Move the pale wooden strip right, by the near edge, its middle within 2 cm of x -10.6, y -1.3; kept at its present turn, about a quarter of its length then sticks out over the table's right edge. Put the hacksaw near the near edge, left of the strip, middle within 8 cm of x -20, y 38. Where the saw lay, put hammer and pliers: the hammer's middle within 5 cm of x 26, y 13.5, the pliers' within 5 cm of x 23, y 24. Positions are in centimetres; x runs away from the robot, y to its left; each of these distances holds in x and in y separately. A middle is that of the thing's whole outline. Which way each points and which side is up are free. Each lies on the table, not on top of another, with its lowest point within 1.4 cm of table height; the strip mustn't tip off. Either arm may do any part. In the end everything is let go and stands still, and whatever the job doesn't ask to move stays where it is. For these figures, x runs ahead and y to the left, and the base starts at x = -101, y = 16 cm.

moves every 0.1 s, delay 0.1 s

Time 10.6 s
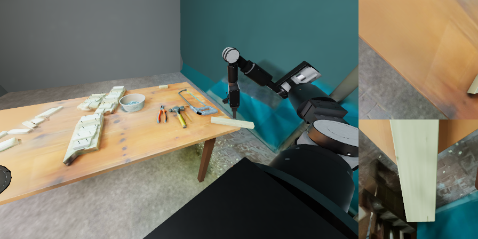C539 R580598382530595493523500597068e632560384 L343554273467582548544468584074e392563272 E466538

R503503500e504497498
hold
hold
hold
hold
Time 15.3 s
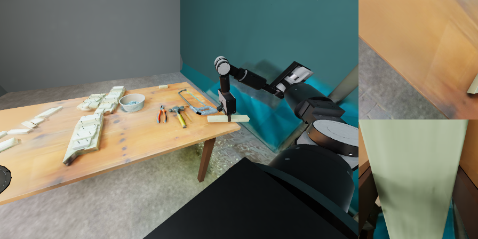C539 R572608384531595500498501600038e628561386 L343554273467582548544468584074e392563272 E466538

R501512500
R501510500
R500505500
hold
hold
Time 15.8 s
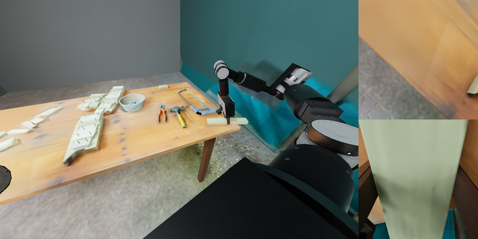C539 R572612384531595500498501600038e629563386 L343554273467582548544468584074e392563272 E466538

hold
R500500500500500500517
R500500500500500500517
R500500500500500500512
hold
R500483500
R500467500
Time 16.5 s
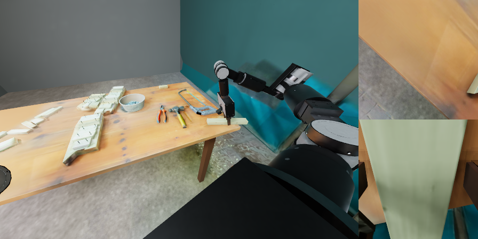C539 R573609384532595499498501600055e628561386 L343554273467582548544468584074e392563272 E466538

R490460510501496506500e497479500
R481456519500492511500e497477500
R472475528499491513500
R464496535499490515500
R464504536498489515500
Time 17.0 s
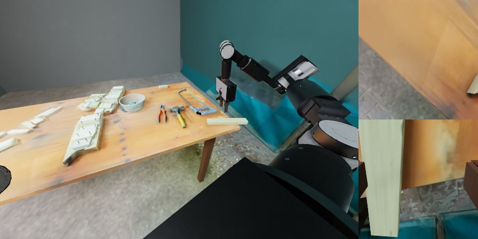C539 R563594394515599502485500599055e626555386 L343554273467582548544468584074e392563272 E466538

R464506537497488516500
R464507537496489515500
R463507537495490514500
R468506531496492510500
R475505525497495506500
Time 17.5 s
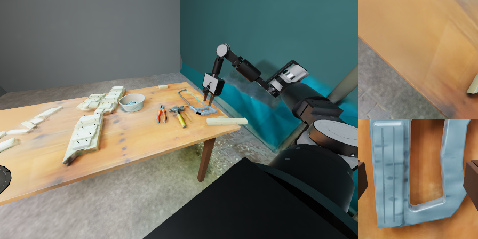C539 R541597416486599495464499593055e621560389 L343554273467582548544468584074e392563272 E466538

R486503514499498503500
R497501502
hold
hold
hold
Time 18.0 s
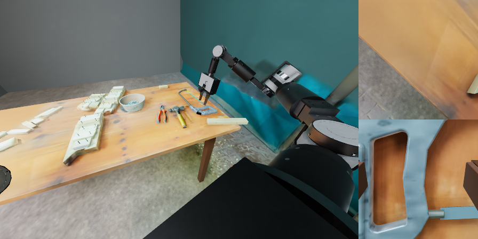C539 R538598419483598494462499592055e617562390 L343554273467582548544468584074e392563272 E466538

R502513501499501500488
R503526503499502500488
R503527501
R502523500
R501518500
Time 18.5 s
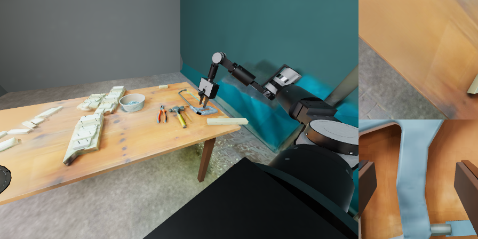C539 R538609420483598494464500593044e620565389 L343554273467582548544468584074e392563272 E466538

R501512499
R500506500
hold
hold
hold
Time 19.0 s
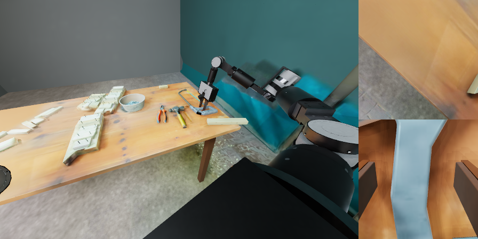C539 R539612420483598494464500593044e620567389 L343554273467582548544468584074e392563272 E466538

R500500500500500499460
R500500500500500499460
R500500500500500500479
R500500500500500500484
R500500500500500500484
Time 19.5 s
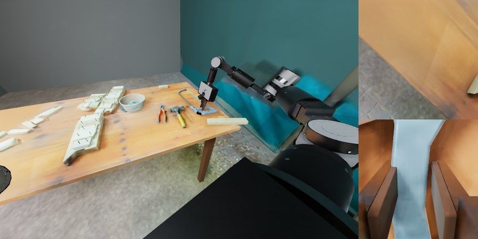C539 R539612420484598494464500593017e619566389 L343554273467582548544468584074e392563272 E466538

R500500500500500500484
R500485500
R500471500
R488465492500503501490
R478464484500507500490
R467478475500511500490
R458494470501514501490
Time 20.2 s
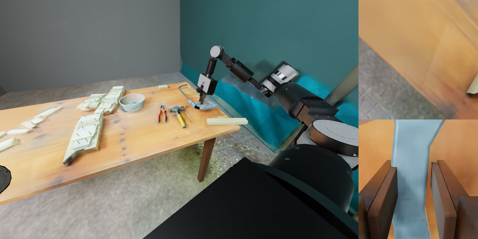C539 R530597413484598495475501597017e612561391 L343554273467582548544468584074e392563272 E466538

R459500469500516500490
R460500469500517500490
R462500471500518500490
R462500471500519500490
R463500472501519500490
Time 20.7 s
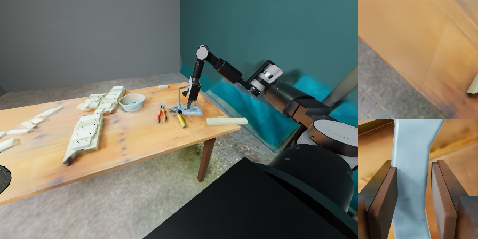C539 R509597397483599501510501600017e595561393 L343554273467582548544468584074e392563272 E466538

R464500472501519500490
R464499472500520500490
R464499472500520500490
R464500473500520500490
R464500473500520500490
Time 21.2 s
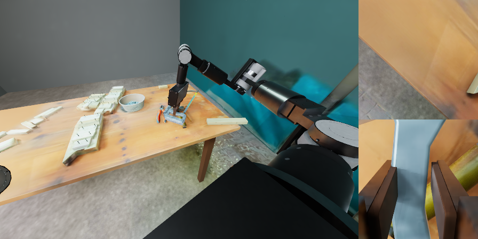C539 R489597382485599508548501588017e574559391 L343554273467582548544468584074e392563272 E466538

R465499473500520500490
R465499473500520500490
R464500472501520500490
R464500471501520500490
R463499471500519500490
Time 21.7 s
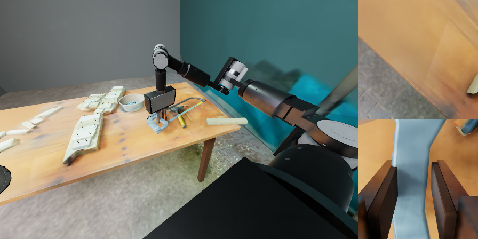C539 R470597368489599514579500561017e550556383 L343554273467582548544468584074e392563272 E466538

R463499470500519500490
R462500470500519500490
R461500469500518500490e458489469
R461500469500517500490e460488466
R461499469500516500490
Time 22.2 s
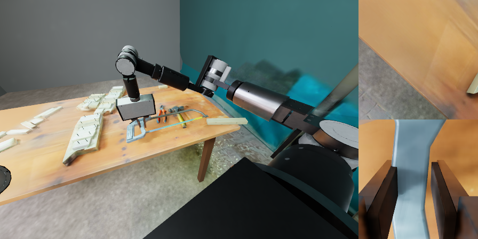C539 R449597352495599516596500529017e527552368 L343554273467582548544468584074e392563272 E466538

R460505467500515500490
R460511467501513500490
R478521481500507500490
R494530494
R500520500
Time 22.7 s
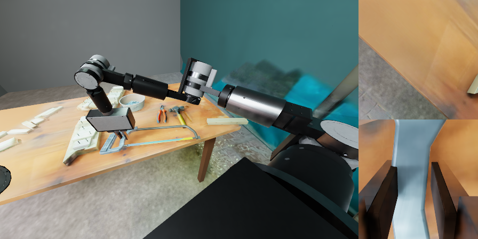C539 R434605340498599517599500511017e512552353 L343554272467582548544468584074e392563272 E466538

R501505500
hold
hold
R500506500
R500513500
R500512500
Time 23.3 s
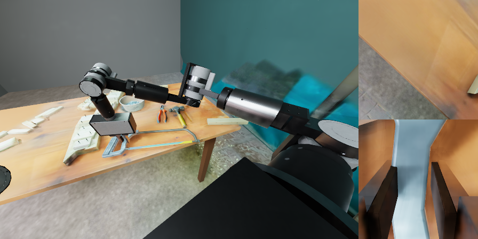C539 R434609340498599517599500511017e512556354 L343554273467582548544468584074e392563272 E466538

R500509500
R500505500
hold
hold
hold
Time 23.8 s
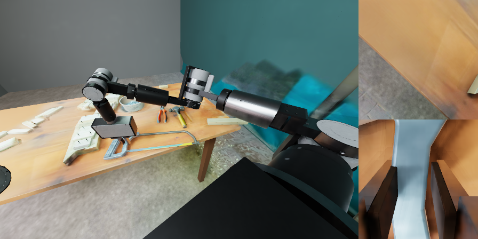C539 R434612340498599517599500511017e512558354 L343554273467582548544468584074e392563272 E466538

R500500501500500500527
R500500501500500500527
R500500500500500500515
hold
R500481500
R500463500
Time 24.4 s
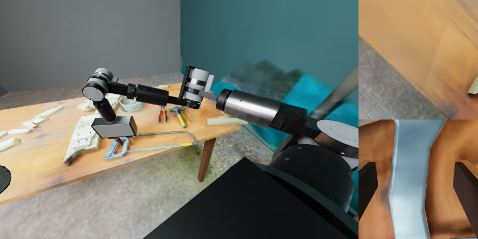C539 R434609341498599517599500511043e514556356 L343554272467582548544468584074e392563272 E466538

R511456512502499501500
R523455524503498501500
R533475537503497501500
R542495546503497501500
R546504549504497500500
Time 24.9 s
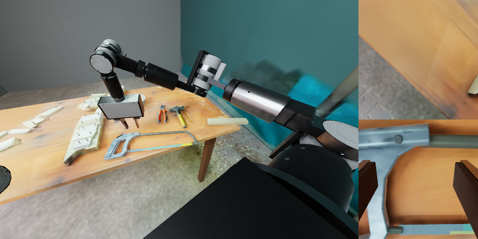C539 R448593355496598521599501515043e526547365 L343554273467582548544468584074e392563272 E466538

R544505548504497500500e549501538
R545505548504497501500e553500536
R546504548504496501500
R546505549504496500500
R546505549504497501500
